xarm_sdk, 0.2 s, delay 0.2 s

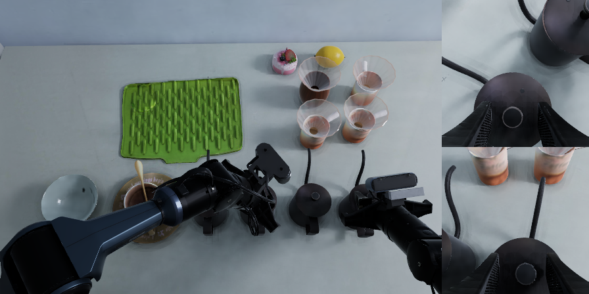R 267 -251 111, 69 13 -71, 18 -98 -1, 39. L 259 -28 111, 26 -33 -91, -79 -61 0, 40. Camera -1 6 862, 44 6 -90, 5 -100 -4
right.set_servo_cartesian([266.5, -250.6, 111.5, -179.6, -44.5, 10.4])
right.set_gripper_position(329)
left.set_servo_cartesian([258.7, -28.4, 110.9, -179.8, -24.7, -52.3])
left.set_gripper_position(341)

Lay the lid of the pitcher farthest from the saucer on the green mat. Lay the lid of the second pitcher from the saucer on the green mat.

right.set_servo_cartesian([267.0, -250.8, 111.2, -179.6, -44.7, 10.3])
right.set_gripper_position(295)
left.set_servo_cartesian([259.9, -29.8, 111.5, -179.8, -24.9, -52.3])
left.set_gripper_position(300)
